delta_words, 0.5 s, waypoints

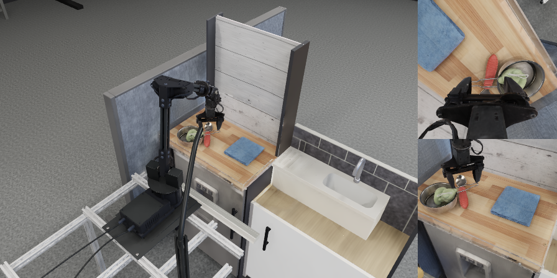R 4 828 1063, -2 100 8, -99 -1 -13, 56. Camera 902, 0 64 77, 100 0 0

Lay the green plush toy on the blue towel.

R left 65 down 13 away 15 tipnear 3 ccw 25 tipright 3
